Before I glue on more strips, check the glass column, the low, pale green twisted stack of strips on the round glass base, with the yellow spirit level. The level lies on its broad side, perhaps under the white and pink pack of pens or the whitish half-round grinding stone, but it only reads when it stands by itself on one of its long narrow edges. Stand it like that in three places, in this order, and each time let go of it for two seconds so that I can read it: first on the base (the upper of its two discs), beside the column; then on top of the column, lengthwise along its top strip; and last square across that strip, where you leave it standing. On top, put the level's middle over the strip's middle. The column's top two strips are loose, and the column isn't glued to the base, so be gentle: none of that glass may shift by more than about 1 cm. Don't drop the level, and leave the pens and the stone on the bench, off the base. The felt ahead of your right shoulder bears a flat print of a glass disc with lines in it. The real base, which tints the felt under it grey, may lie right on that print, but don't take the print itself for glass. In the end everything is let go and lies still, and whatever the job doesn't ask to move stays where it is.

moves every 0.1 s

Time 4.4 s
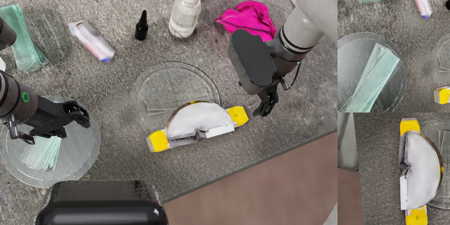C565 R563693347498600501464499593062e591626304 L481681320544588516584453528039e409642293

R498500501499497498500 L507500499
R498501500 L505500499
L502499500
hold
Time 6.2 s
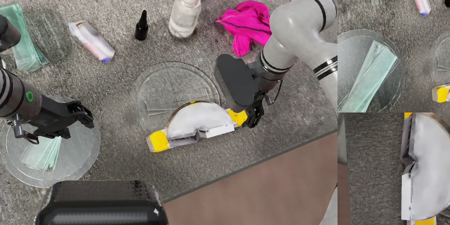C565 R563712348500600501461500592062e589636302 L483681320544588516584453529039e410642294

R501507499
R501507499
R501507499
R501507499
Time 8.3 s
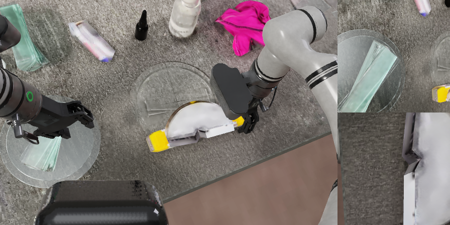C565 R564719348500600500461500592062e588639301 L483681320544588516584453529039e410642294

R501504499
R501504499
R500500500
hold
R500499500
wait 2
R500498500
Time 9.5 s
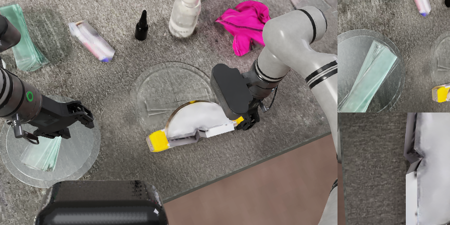C565 R564719348501600500461500592043e588639301 L483681320544588516584453529039e410642294

R499499501501500500460
R500500500500500500460
hold
hold
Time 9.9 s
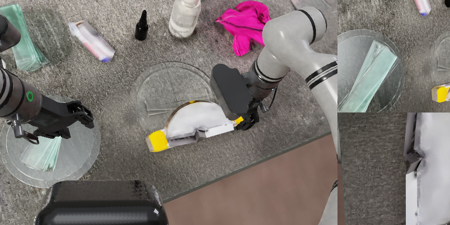C565 R564719348500600500461500592043e588640301 L483681320544588516584453529039e410642294

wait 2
R500498501501500501490
R500497500502500501490
R500497499506500503490
R501496499510500505490
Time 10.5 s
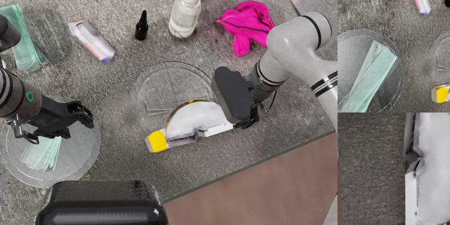C565 R563718348497600507460492591043e592641297 L483681320544588516584453529039e410642294

R503497497514501506490
R505497497516502506490
R505499496516502507490
R505498497516501507490
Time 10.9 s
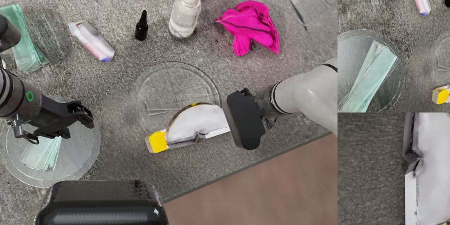C565 R563716348489596527461471587042e602645283 L483681320544588516584453529039e410642294

R505498497516501507490
R505498497516502507490
R504499496516502507490
R503499497516501507490
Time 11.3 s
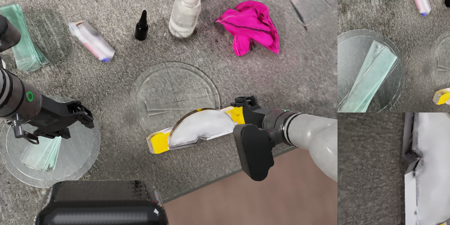C565 R563715347478583551466445576042e606652260 L483681320544588516584453529039e410642294

R501499503512502506490
R499500507508502505490
R494498516505501503490
R493500518
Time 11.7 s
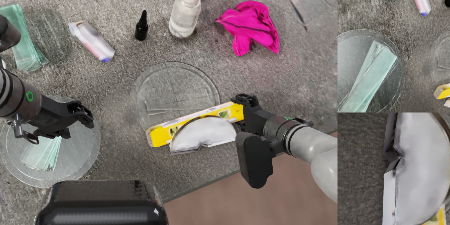C565 R563714351475577559470436570042e604655253 L483681320544588516584453529039e410642294

R490499522
R489500521
R489500520
R490499518
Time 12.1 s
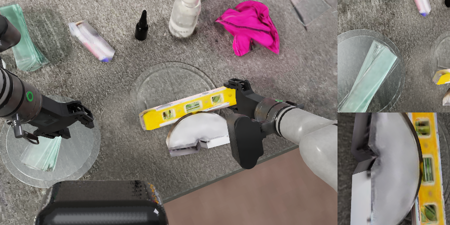C565 R559714360475576560470435570042e602657261 L483681320544588516584453529039e410642294

R493500513
R495500510
R496499508
R496498507
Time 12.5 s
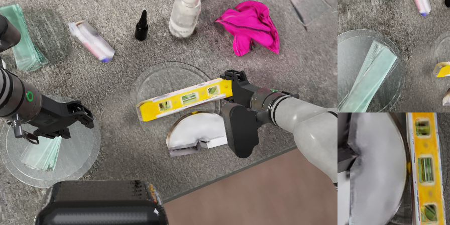C565 R557714364475576560470435570042e601657266 L483681320544588516584453529039e410642294

R496499506
R497500505
R497498505
R497497506
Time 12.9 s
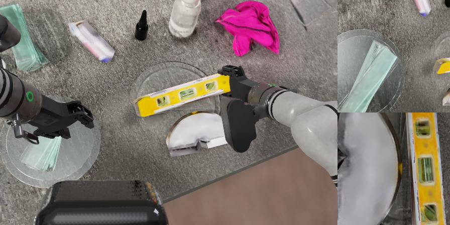C565 R556713366475576560470435570042e600657269 L483681320544588516584453529039e410642294

R498498504
hold
hold
hold
R501491500
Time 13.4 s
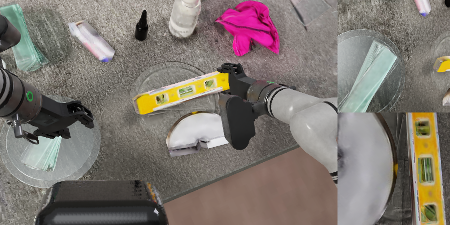C565 R556712367475576559470435570042e600656271 L483681320544588516584453529039e410642294

R500482500 L500500500500499499500
R497471498497502501490
R495467495494504502490 L500500501
R491468493491506504490
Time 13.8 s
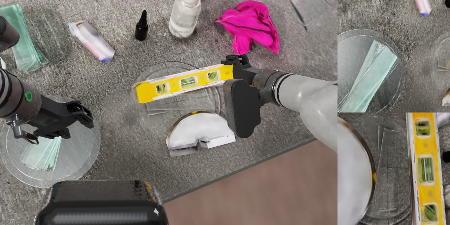C565 R555701365476580555476440576042e602651276 L483681320545588516583453529039e410643294

R489475489488508505490 L501499501
R487477488487509506490 L501499502
R487478489486509506490 L501499502500500499500
R486483487486509506490 L500499502
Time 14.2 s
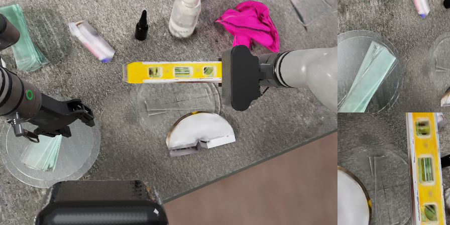C565 R550693360475587542493455589042e600643287 L483680321545588516583452529039e410643294

R484486485487509506490 L500499501500500498500
R482493482486509506490 L500499501
R481496482486509506490 L500499501
R480498481486509506490 L501499501500500499500
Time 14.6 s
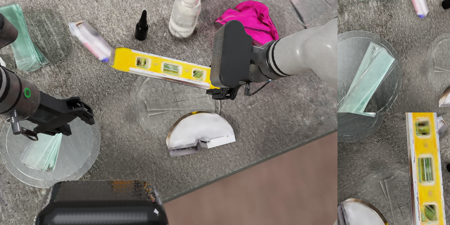C565 R543690352472592527510475596042e596639295 L483680321547587516582451529039e409643293

R479499480486510506490 L501498502
R479499480486510507490 L500499502501500498500
R479499479486509507490 L500498502
R479499479486509507490 L499499501
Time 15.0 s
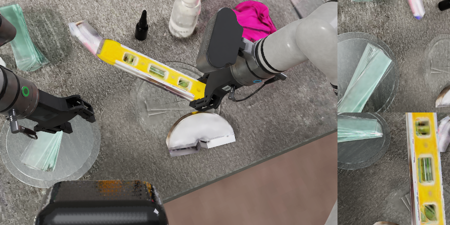C565 R536690345468594514525494597042e592639299 L483679322548586517581449528039e409644292

R479499480486509507490 L500499502500500499500
R479499480486509506490 L500499502
R479499479486509506490 L500499502500500498500
R479498479486509507490 L500498502
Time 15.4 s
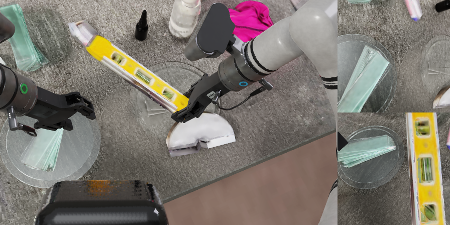C565 R527689335459591499540519590042e588641301 L483679323550585518580447528039e408644292

R480499480486510507490 L500499501500500498500
R479499480486510507490 L500499501
R479499479486510507490 L500499501500500499500
R480499478485510507490 L501499502500500498500
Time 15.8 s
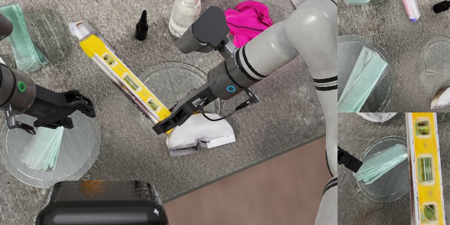C565 R520689328451587489549537579042e586644301 L483678324551584518579446528039e408644291

R480499478485509507490 L500499502
R480500479486510507490 L500499501
R480500479486510507490e502512490 L501499500500500499500
R480499479486510508490e502513489 L501499501
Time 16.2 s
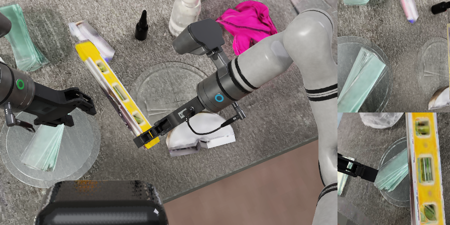C565 R511688319440577479556559558042e585649298 L483678325553583518578444527039e408645291

R481499479486510507490 L500499501
R481499479486509507490 L500499501500500499500
R482498482487508507490
R487499487491506505490
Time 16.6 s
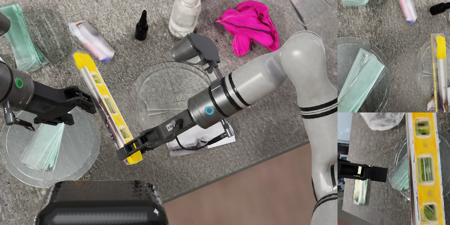C565 R504688312431567474556573538042e584655293 L483678325553583519578444527039e407645291

R489499490493505504490
R490499490493505504490
R491499491494504503490 L500500500500500499500
R493499492495503502490
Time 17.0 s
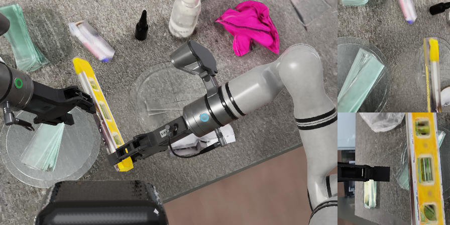C565 R500687308426562473556578528042e584659290 L483677325554582519578443527039e407645290

R494500493496503502490
R496500495498502502490
R497500496498501502490
R496500495497502502490 L501499500
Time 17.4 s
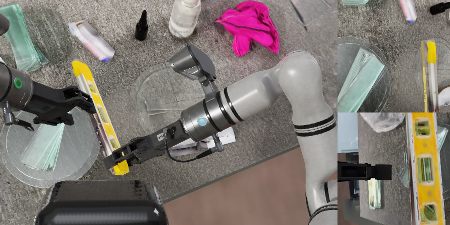C565 R499687307424560473555580524042e584660288 L483678325554582518578443527039e407645290

R495500495496502502490 L500499501
R495500494497502501490
R497500496
R499500498
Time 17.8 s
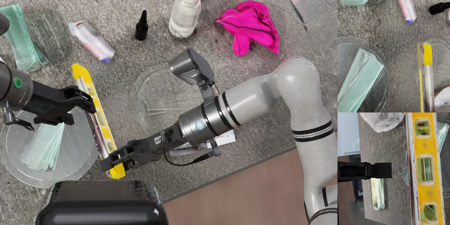C565 R498687305423558473554582520042e583662286 L484677325554582518577443527039e407645290

hold
hold
L503505501
L506509502
L508513502
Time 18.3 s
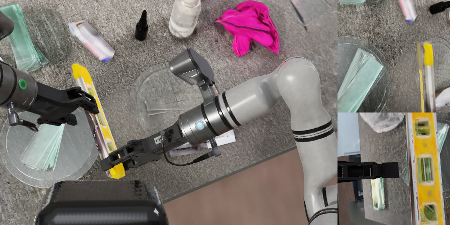C565 R497687305423558473554582520042e583662286 L485680326554582519578443527039e408647290

L508513503
L507511502
L506509502
L505507501
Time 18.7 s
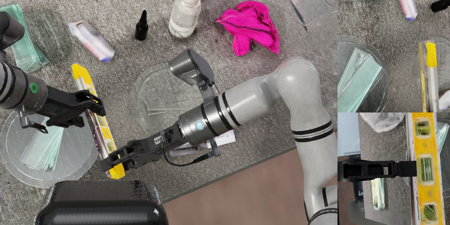C565 R497687305423558473554582520042e583662286 L488683327554582519577443527039e410649290

L504506501
L503506501
L503506501
L503505501
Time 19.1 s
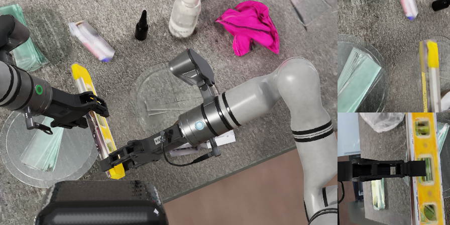C565 R497687305423558473554582520042e583662286 L489685327554582519577443527039e411650290

L503505501
L501504500
L500502500
hold
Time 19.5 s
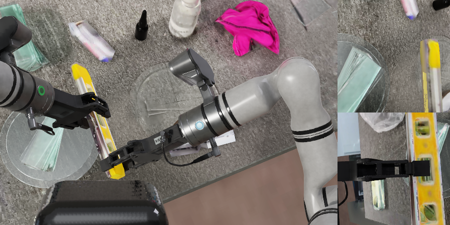C565 R497687305423558473554582520042e583662286 L490686327554582518577443527039e411651289

L500501500501500500461
L500501500501500500461
L500501499500500500474
L501500500500500500485
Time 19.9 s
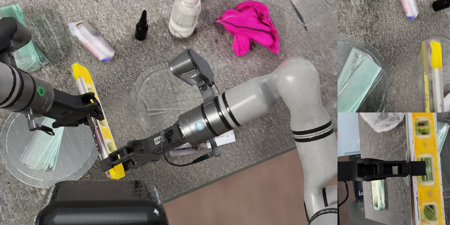C565 R497687305423558473554582520042e583662286 L490686327554582519577443527016e411651289

L500500500500500500485
L500500499500500500485
hold
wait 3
R500500500500500500521
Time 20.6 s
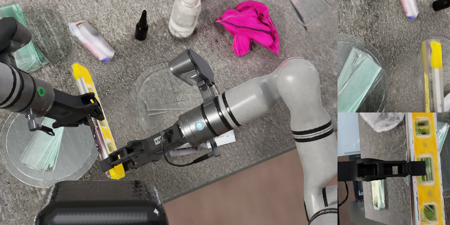C565 R497687305423558473554582520042e583662286 L490686327554582519577443527016e411651289

R500500500500500500521
R500500500500500500518
hold
hold
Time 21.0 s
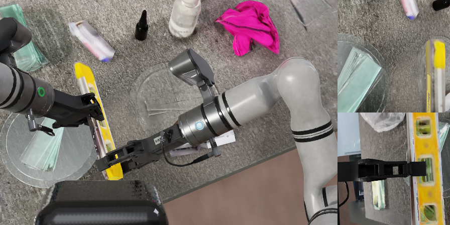C565 R497687305423558473554582520061e584662286 L490686327554582519577443527015e411651289

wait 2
R505497502
R510494503
R517488506
R521485508
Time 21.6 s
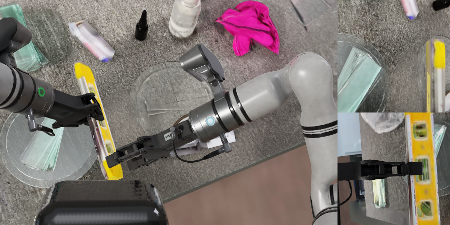C565 R502683307423557473554582519061e586660287 L490686327554582519577443527015e411651290

R516490507 L499501500500502502490
R510497504502500499500 L498503500500504504490
R510499504504501499500 L497504501500507509490
R513500505505501498500 L495505500499509512490
